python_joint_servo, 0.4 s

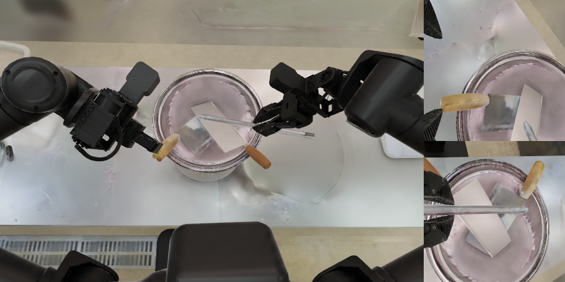R joints 61 -120 -80 -117 -75 57 42, 413 -120 386, 4 52 -85, 98 -20 -8, 17. L joints 44 124 67 -114 173 67 69, 375 193 419, 29 -2 -96, -54 -83 -15, 95. Camera 130 21 1055, 33 -2 -94, 1 -100 3
right.servo_j([1.063, -2.098, -1.393, -2.042, -1.317, 0.993, 0.733])
right.gripper.move(0.017)
left.servo_j([0.768, 2.172, 1.173, -1.998, 3.014, 1.166, 1.213])
left.gripper.move(0.095)

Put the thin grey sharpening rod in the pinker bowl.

right.servo_j([1.104, -2.280, -1.370, -1.900, -1.282, 0.998, 0.683])
right.gripper.move(0.000)
